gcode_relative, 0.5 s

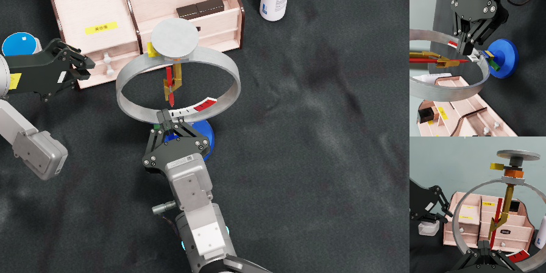R 493 58 135, 99 14 6, 13 -98 12, 0. L 595 154 123, 35 -71 -61, -32 52 -79, 12. Camera 95 78 860, 44 -8 -89, -19 -98 0

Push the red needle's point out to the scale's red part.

T1 G91 G1 X0.2 Y-1.4 Z-12.0 A6.0 B3.2 C1.9 S0.0
T2 G91 G1 X0.0 Y0.0 Z0.0 A0.0 B0.0 C0.0 S12.2
